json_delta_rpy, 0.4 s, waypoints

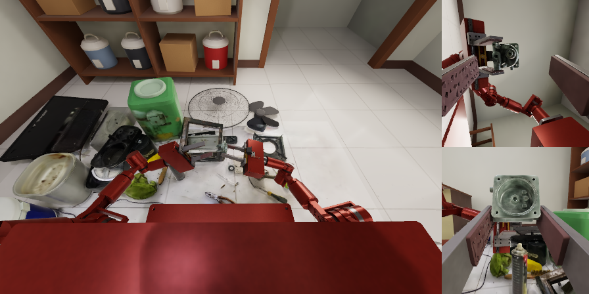R 470 -20 367, 12 95 29, 99 -12 0, 43. L 467 58 375, 12 -94 32, 3 33 94, 71. Base. Camera 114 -2 884, 58 0 -81, -1 -100 0

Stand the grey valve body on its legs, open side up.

{"right": {"position": {"x": 0.7, "y": -3.1, "z": -42.7}, "rotation": {"roll": -12.7, "pitch": 4.0, "yaw": -3.7}, "grip": 0.00}, "left": {"position": {"x": -7.1, "y": 81.6, "z": 22.7}, "rotation": {"roll": -0.1, "pitch": 0.4, "yaw": 0.0}}, "base": {"forward": 0.0, "left": -0.5, "turn_left": 0.0}}
